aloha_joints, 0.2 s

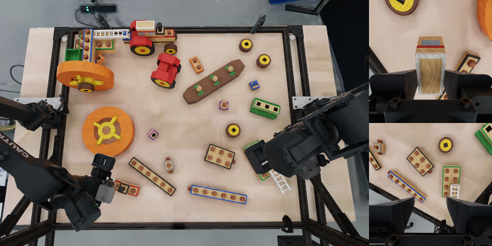R joints 30 81 89 -87 -1 -87, -128 -233 253, -10 15 -98, 44 -88 -18, 51. L joints -47 93 63 -46 -8 -29, -232 218 94, -8 -26 -96, 96 -29 0, 31. Camera -172 -22 805, 20 0 -98, -1 -100 0
[-0.825, 1.626, 1.092, -0.795, -0.138, -0.513, 0.39, 0.528, 1.413, 1.545, -1.511, -0.014, -1.517, 0.64]

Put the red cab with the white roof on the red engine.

[-0.824, 1.632, 1.066, -0.758, -0.136, -0.518, 0.00, 0.528, 1.413, 1.545, -1.511, -0.014, -1.517, 0.65]
